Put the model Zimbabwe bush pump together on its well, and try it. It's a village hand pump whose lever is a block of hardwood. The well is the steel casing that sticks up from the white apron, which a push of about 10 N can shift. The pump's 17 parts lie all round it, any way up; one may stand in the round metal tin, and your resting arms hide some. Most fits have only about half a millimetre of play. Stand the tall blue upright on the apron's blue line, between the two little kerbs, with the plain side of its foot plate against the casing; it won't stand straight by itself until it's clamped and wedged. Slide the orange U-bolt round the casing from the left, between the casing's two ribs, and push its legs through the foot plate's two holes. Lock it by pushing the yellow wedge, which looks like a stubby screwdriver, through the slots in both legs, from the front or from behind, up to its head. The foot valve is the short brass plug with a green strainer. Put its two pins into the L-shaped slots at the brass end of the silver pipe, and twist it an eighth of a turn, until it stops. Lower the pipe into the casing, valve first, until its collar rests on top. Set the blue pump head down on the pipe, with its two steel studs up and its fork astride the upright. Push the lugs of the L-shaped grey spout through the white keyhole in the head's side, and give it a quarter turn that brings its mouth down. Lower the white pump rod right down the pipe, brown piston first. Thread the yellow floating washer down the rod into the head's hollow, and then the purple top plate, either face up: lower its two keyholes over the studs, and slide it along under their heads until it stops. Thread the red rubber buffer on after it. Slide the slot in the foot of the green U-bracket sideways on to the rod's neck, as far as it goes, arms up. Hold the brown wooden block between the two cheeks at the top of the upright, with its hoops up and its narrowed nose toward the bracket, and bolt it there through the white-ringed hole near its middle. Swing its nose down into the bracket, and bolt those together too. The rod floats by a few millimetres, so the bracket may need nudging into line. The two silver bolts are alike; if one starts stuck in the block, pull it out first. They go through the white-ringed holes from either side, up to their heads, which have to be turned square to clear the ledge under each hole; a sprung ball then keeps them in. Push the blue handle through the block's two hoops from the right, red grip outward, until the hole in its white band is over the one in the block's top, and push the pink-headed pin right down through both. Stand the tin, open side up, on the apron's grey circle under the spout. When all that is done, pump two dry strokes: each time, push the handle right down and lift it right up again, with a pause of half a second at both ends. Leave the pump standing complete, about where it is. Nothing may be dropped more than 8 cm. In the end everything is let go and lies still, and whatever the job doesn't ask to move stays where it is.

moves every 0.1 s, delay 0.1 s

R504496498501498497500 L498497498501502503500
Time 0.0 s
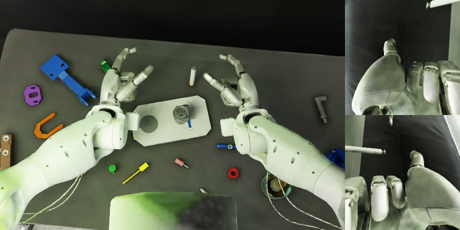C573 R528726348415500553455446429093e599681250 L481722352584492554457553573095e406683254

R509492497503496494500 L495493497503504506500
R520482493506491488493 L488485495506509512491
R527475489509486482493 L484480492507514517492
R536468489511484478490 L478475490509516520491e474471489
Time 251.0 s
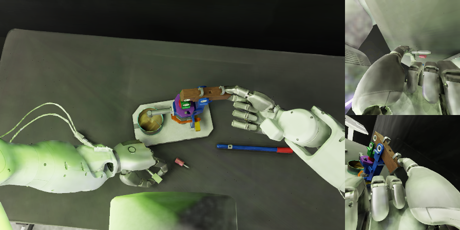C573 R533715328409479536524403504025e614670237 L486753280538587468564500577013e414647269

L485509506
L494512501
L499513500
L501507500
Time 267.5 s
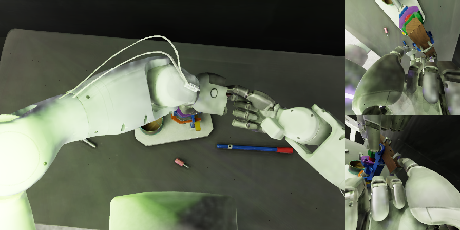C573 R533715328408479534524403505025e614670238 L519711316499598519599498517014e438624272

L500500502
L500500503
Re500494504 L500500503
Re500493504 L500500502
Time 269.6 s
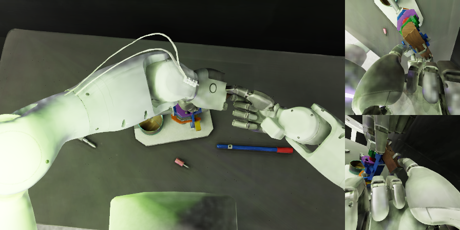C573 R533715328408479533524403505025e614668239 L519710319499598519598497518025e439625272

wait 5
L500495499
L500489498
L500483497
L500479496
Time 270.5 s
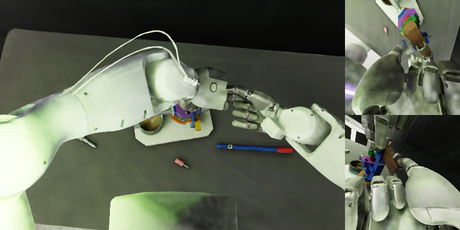C573 R533715328408479533524403505025e614668239 L519707318499598518598498518025e438624271

L500483498
L500489499
L500495499
hold
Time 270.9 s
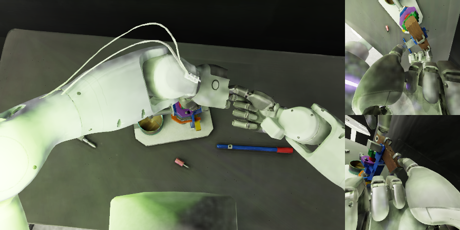C573 R533715328408479533524403505025e614668239 L519701317499598518598498518025e437620270

hold
hold
R500499500501500497490
R501497500501500495490
R501497501501500495490
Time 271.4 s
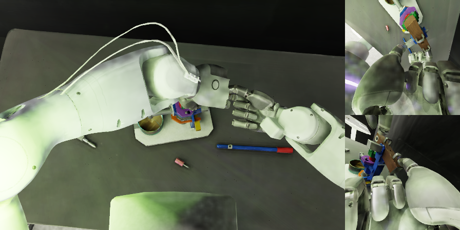C573 R533714328408481533521402504025e614667239 L519701317499598518598498518025e437620270

R501498500501500495490
R501497500501500494490
R501498500501500495490
R501498500501500495490
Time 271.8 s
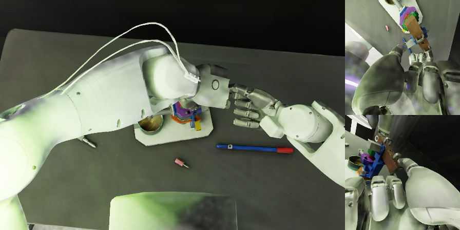C573 R533713328406488533514401503025e615665238 L519701317499598518598498518025e437620270

R501497500501500494490
R500498500501500495490e501490503
R500498500501500495490e501489503
R501495501502500494490
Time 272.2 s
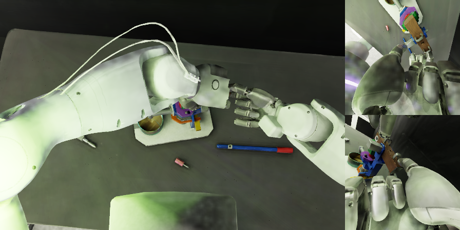C573 R533712328406495533506400502025e615663239 L519701317499598518598498518025e437620270

R501497500501500495490
R501498500501500495490
R500497500501500494490
R500498500501500495490
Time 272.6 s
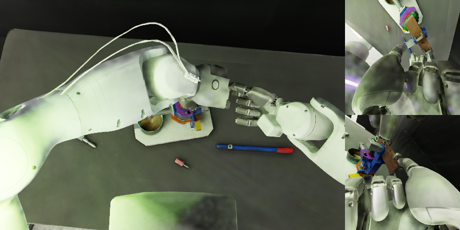C573 R533711328405502533498400500025e616660239 L519701317499598518598498518025e437620270

R500498500501500495490
R500497500501500494490
R501498500501500495490e500490503
R501498500501500495490e500489503
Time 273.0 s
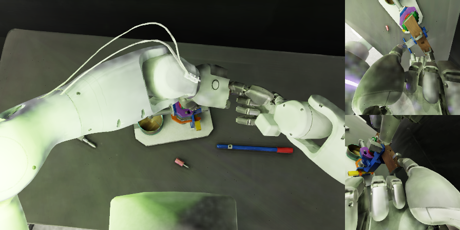C573 R533710328406509533490401499025e616659239 L519701317499598518598498518025e437620270

R500496501501500494490
R499498500501500495490
R500498500501500495490
R500497500501500494490
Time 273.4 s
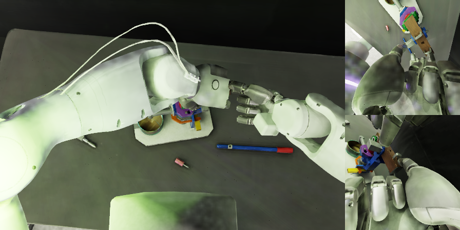C573 R533708328407516533482402498025e616656240 L519701317499598518598498518025e437620270

R500498500501500495490
R500498500501500495490
R499497500501500494490e498487505
R499498500501500495490e498487505
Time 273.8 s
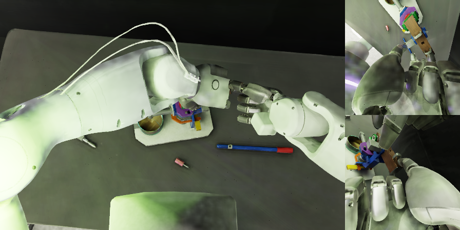C573 R533707328408523533474403497025e615654241 L519701317499598518598498518025e437620270

R500496501501500495490
R500497500501500494490
R499498500501500495490
hold
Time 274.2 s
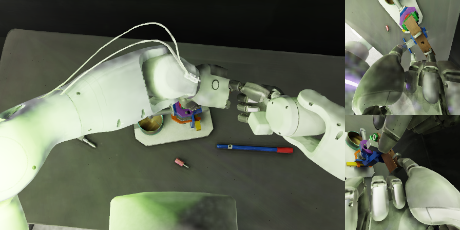C573 R532706328410530533467406495025e615650243 L519701317499598518598498518025e437620270

Re499495501
Re499495501
hold
hold
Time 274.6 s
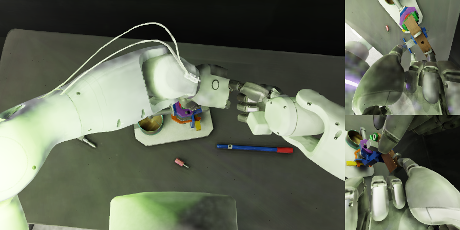C573 R532706328411531533466406495025e614649243 L519701317499598518598498518025e437620270

hold
hold
hold
hold
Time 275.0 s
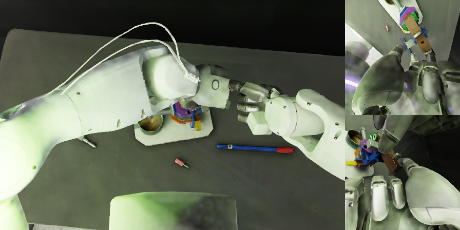C573 R532706328411531533466406495025e614649243 L519701317499598518598498518025e437620270

hold
L494501498500499499500
L487501497499497498500
L471505497497492497506
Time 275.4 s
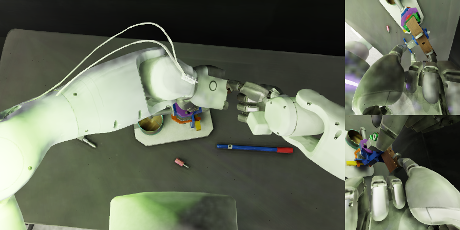C573 R532706328411531533466406495025e614649243 L517701316500598518598497519025e434620269

L458509495495489495506
L449515496495487494508
L445519496495486495506
L445522496494487496507
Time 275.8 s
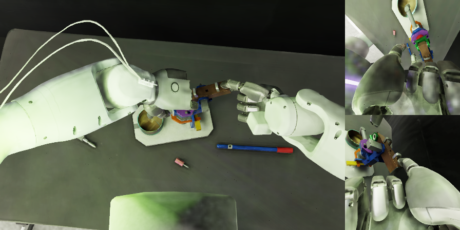C573 R532706328411531533466406495025e614648243 L498707315504599511593493536033e418622265

L447525496494487496505
L448528495495487496507
L449529495495487496506
L450531495495487497507
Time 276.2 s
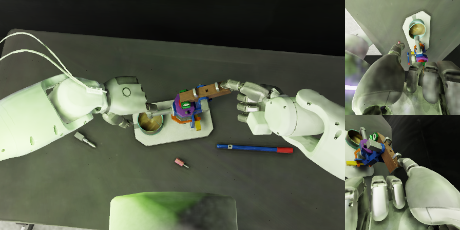C573 R532706328411531533466406495025e614648243 L475718313508600503583492555041e403628258

L450533494495488498505
L451535494495488498505
L452535493495488498500
L455535492494488498500
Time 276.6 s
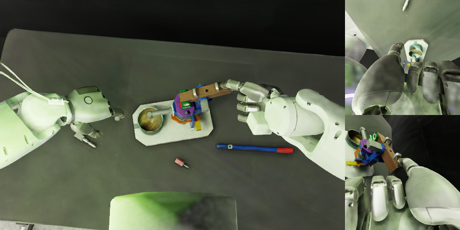C573 R532706328411531533466406495025e614648243 L453733312511599497571494570048e394636253

L458535492494489498500
L466529493496491499500
L473524495497492499500
L483516498498495499500
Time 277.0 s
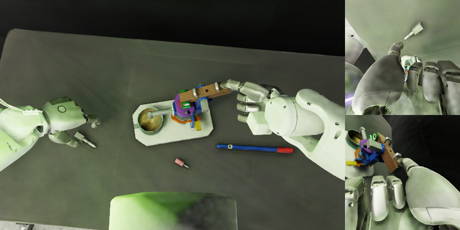C573 R532706328411531533466406495025e614648243 L436746310513599492559499581048e390642250

L490510498499498500500
L496504500
hold
hold
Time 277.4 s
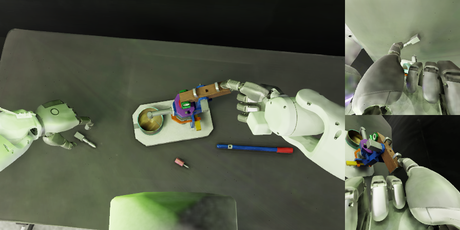C573 R532706328411531533466406495025e614648243 L432750309514599491556500583048e390645250

hold
L497506501500499500494
L493511503500498499494
L490517505500498499485
L489522506500499500488
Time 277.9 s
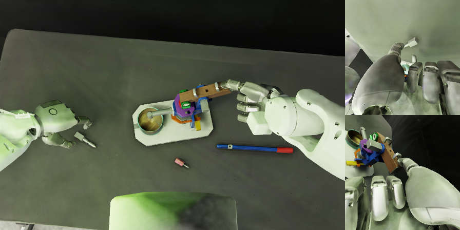C573 R532706328411531533466406495025e614648243 L430753311515599491555499584040e391647251

L495518503500499500492
L500512500
L500506500
hold
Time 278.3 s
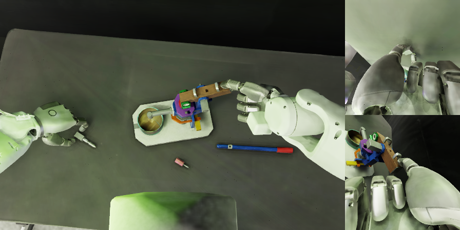C573 R532706328411531533466406495025e614648243 L428760312515598491554499584027e393652254

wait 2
L500501500
L500502500
L500502501
L500502500
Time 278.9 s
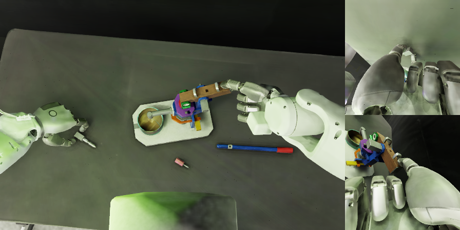C573 R532706328411531533466406495025e614648243 L428761312515599492553499585027e393653254

L501502500
L500502500
hold
hold
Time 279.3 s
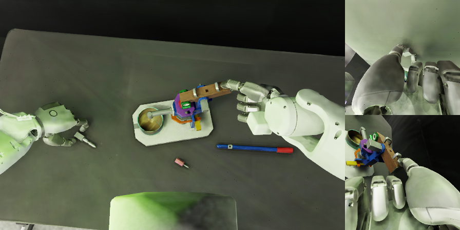C573 R532706328411531533466406495025e614648243 L428761312515599492553499585027e394653254

hold
hold
L501501500499501500474
L501501500499501500474
L500500499500500500489
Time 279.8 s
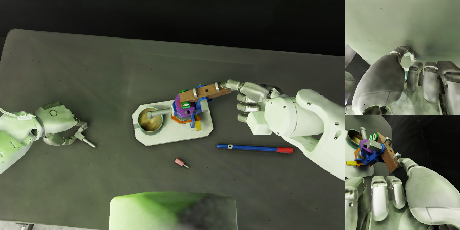C573 R532706328411531533466406495025e614648243 L428761312515598491554499584014e394653255

L499500499500500500489
L499500500500500501489
hold
hold
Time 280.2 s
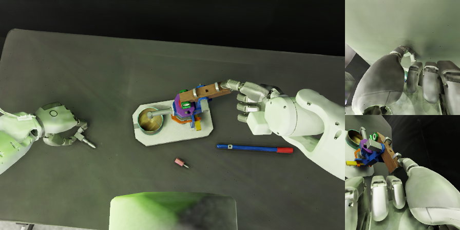C573 R532706328411531533466406495025e614648243 L428761312515599491554500584013e394653254

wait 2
L500493500
L500485500
L504481498498497498490
L508481494496494496490
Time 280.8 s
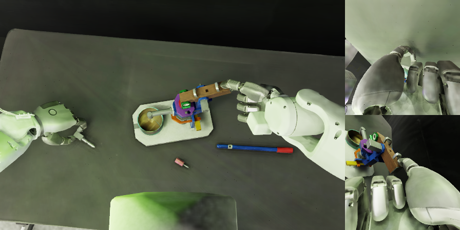C573 R532706328411531533466406495025e614648243 L428757311515598490553500585013e392650253

L518480488490488493490
L527478483485483490490
L533476483483480487490
L536475483481477486490
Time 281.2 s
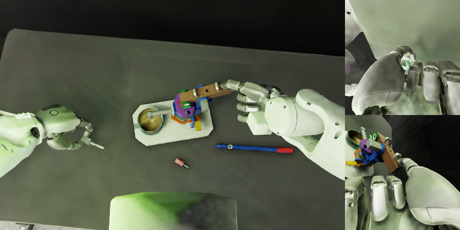C573 R532706328411531533466406495025e614648243 L438748305530592477536512593013e388646247

L537476484481477486490
L537477486481477486490
L537478488480477486490
L537478490480477485490
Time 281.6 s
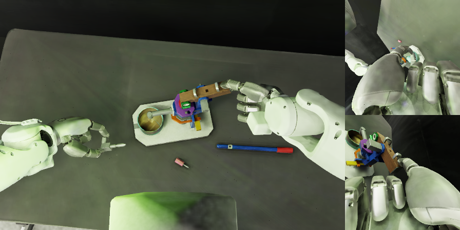C573 R532706328411531533466406495025e614648243 L454738297558574467506537593013e384646242

L538480493480477485490
L538481495480477486490
L538482497480477486490
L538483499480477486490
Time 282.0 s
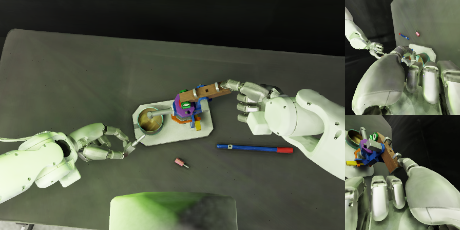C573 R532706328411531533466406495025e614648243 L471729294584548473487565575013e383647241

L539485501480478486490
L539485503480478486490
L539487505480477486490
L539488506480477486490
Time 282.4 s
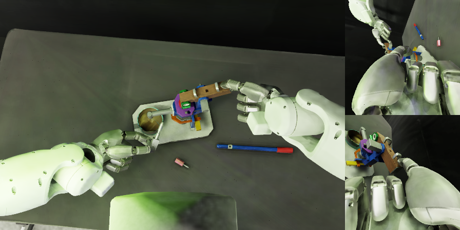C573 R532706328411531533466406495025e614648243 L488721295597523495482588544013e387651246

L538488508481479487490
L537489510482480487490
L532493509485484489490
L525496509488487492490
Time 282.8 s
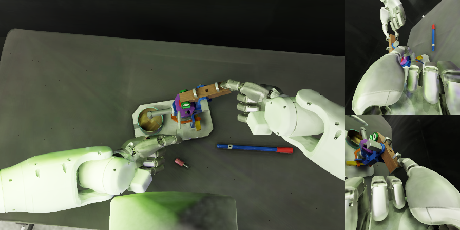C573 R532706328411531533466406495025e614648243 L505716299597506522491599511013e393659253

L516497507492491495490
L510498504496495497490
L505499502498498499490
hold
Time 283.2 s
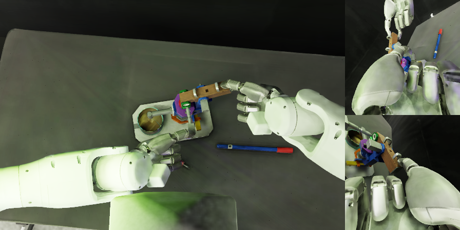C573 R532706328411531533466406495025e614648243 L511715301594502534497600500013e398664257

hold
hold
R500500500499500501490 L499500500
R500501500498501501490 L498500502499501499490
L498500502
